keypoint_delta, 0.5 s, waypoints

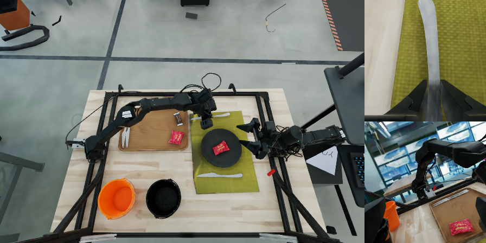R 228 682 271, -98 -15 16, 9 37 93, 80. L 143 872 455, 62 78 6, 11 -2 -99, 11. Camera 919, -2 90 44, 100 2 0

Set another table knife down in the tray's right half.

R500500500 L425458447454524559436525529
